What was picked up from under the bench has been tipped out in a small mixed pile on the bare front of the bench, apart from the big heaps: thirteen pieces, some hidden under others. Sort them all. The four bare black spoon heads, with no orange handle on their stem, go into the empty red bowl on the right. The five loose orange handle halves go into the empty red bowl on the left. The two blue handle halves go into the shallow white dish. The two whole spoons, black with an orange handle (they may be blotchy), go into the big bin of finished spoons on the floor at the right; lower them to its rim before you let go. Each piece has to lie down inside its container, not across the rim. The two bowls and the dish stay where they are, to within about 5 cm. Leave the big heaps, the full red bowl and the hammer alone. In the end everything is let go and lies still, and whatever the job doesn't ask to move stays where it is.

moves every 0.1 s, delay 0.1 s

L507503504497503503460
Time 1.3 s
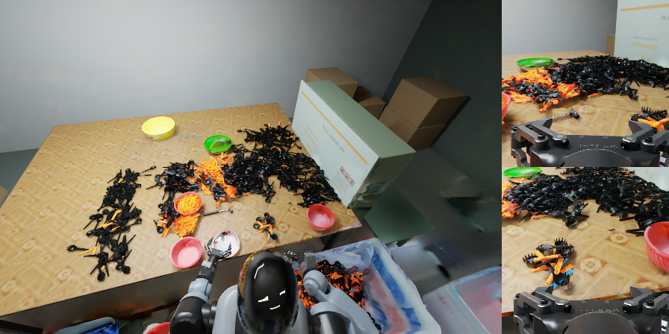C546 R570786379492560579600503507103e638739252 L470784387522528593597502476103e440762229

L514506509495507505460
L522504515494511507460e465513538
L525508517491512509460e461515548
L526508518491512510462
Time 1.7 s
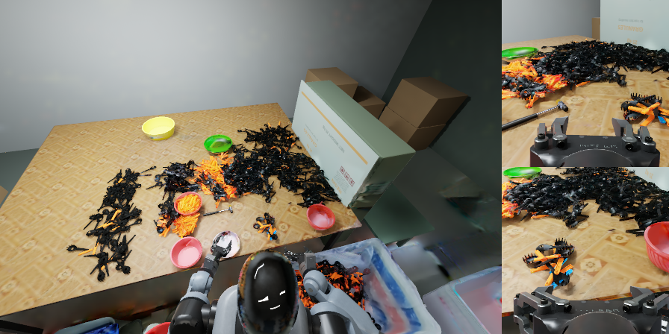C546 R570786379492560579600503507103e638739252 L479789393532544584592509461041e427766244

L527507518492512509475
L526508518492512509490
L525509518491513509500
L520514517490514513500e409426627
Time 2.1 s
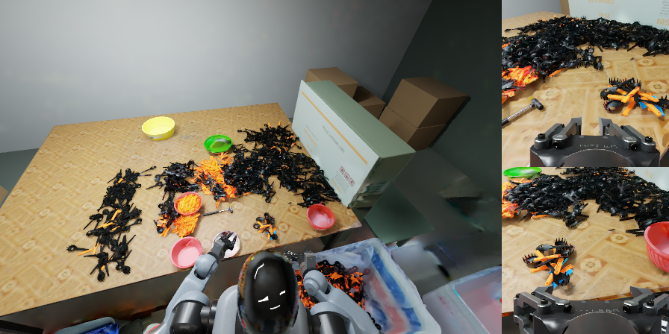C546 R570786379492560579600503507103e638739252 L490791399540555573583511446024e410761272

L519514519490513513500e448427619
L518510522492512513500
L520508523493512511500
L520508523492512511500
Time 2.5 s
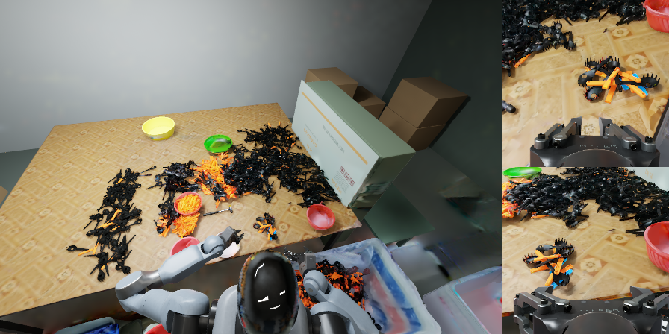C546 R570786379492560579600503507103e638739252 L500797405543572555569513429024e392735315

L520509523492512511500e522437577
L520507525493512511500
L518508524492512511500
L519508524492511510500e548446554
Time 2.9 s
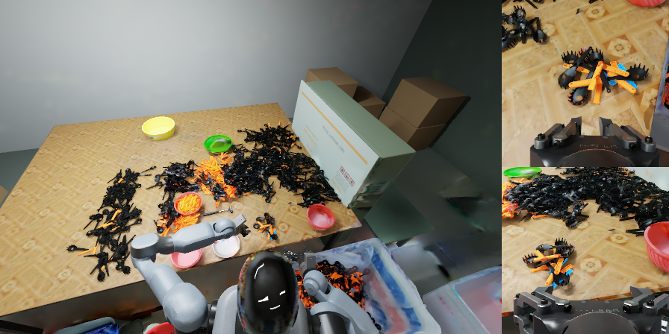C546 R570786379492560579600503507103e638739252 L511802411541585534552509415024e402713342

L517507525493510510500
L508504519496506507500
L506504516497504506500e532477519
L507508511495506506500e537476519
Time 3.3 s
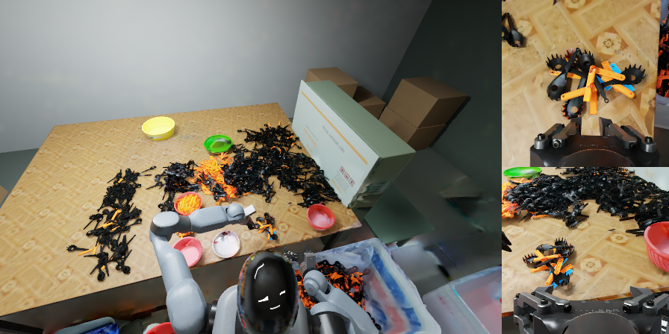C546 R570786379492560579600503507103e638739252 L516805416535591522541506409024e419700357

L512503513496506505500
L505503515497504504500
L502502509499502503500e522484507
L502501507499501502500e522480506
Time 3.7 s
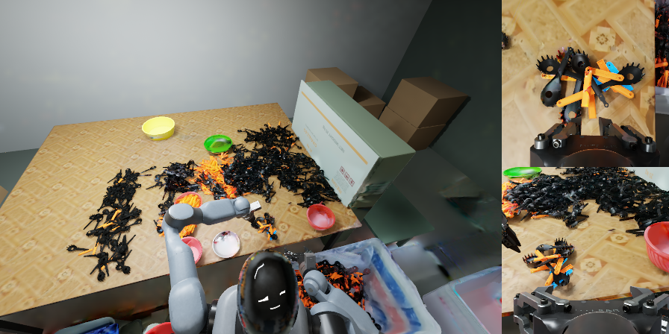C546 R570786379492560579600503507103e638739252 L521806420532594514534503406024e431694363

L503501507499502503500
L504502507498502502500
L504502506498503502500
L503502507499503503500e527484505
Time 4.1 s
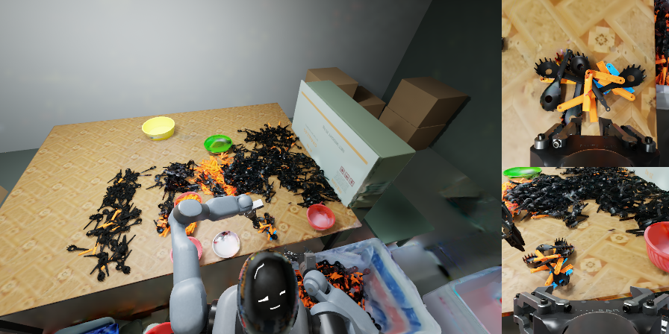C546 R570786379492560579600503507103e638739252 L523807421529595510530501405024e439689365

L505502506499502502500e529482504
L500500506
L497500504
hold
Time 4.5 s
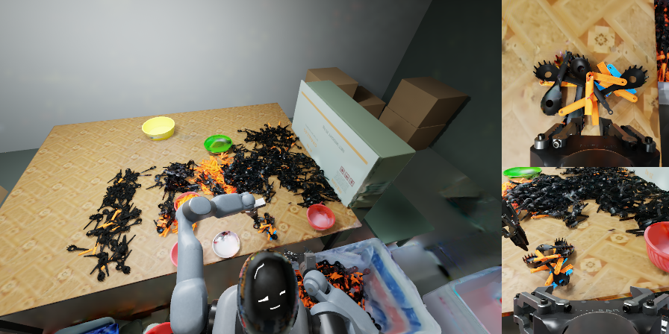C546 R570786379492560579600503507103e638739252 L524808423528596509528500404024e445685367

hold
hold
L502510502
L503519502500501500500
L502519500
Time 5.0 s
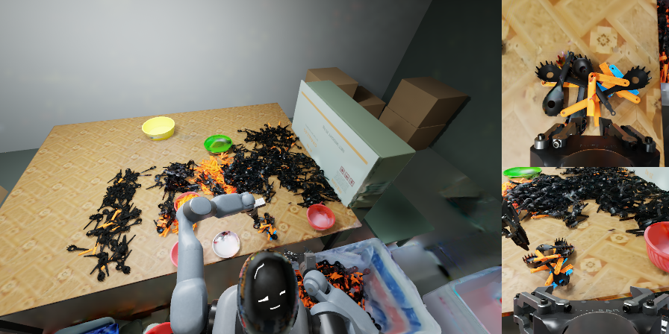C546 R570786379492560579600503507103e638739252 L525811423528596509528501404024e447687367

L502515501e513505502
L504512502e514503502
L503512501
L502510501
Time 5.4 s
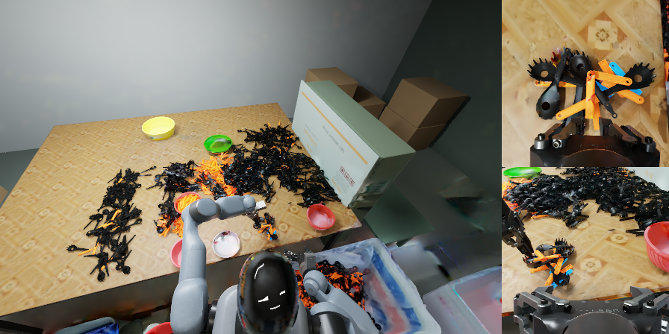C546 R570786379492560579600503507103e638739252 L526816424528596508527500404024e451689368

L501508500
L502507501
L502508501
L502509500
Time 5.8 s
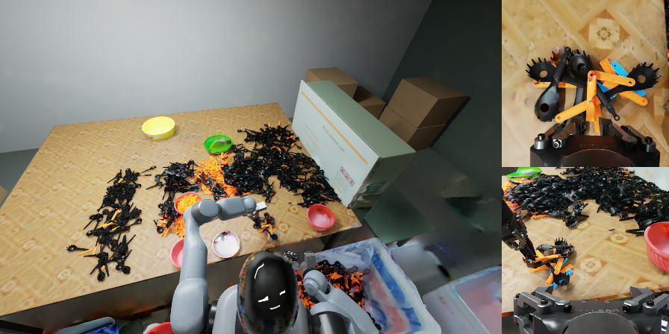C546 R570786379492560579600503507103e638739252 L527819424528596508528500404024e452692368

L501507500
L501504501
L500502501e505498500
hold
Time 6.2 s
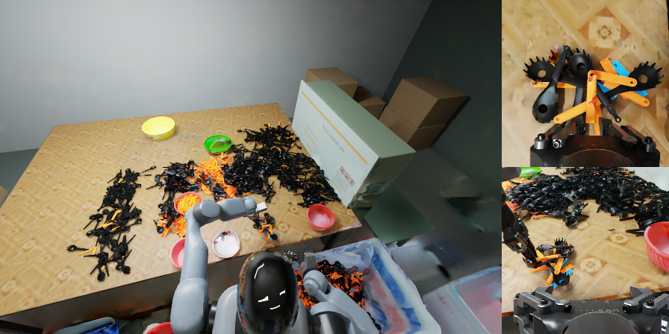C546 R570786379492560579600503507103e638739252 L527821424528596508528500404024e453693368

hold
hold
hold
hold
L500500500500500500476
